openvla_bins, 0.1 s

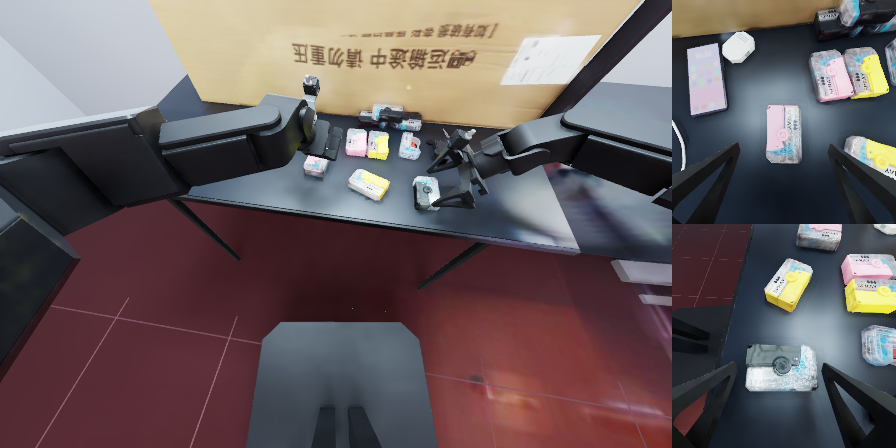R 231 -89 496, -67 31 67, 11 -86 50, 99. L -54 -186 510, 16 -8 98, 96 24 -13, 99. Base. Camera 426, 1 -50 -87

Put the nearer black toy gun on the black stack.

126 129 129 129 127 127 253 128 128 128 128 128 128 253 128 128 128
